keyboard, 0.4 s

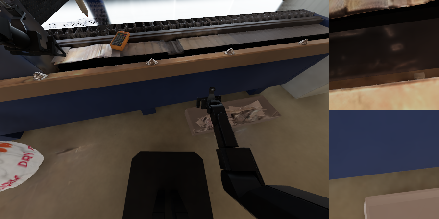R 284 516 384, 6 53 84, 99 -14 2, 99. L -497 226 411, -12 80 59, 99 8 9, 99. Base. Camera 295, 0 87 50, 100 0 0

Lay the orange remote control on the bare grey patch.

B 20 5 -1.9
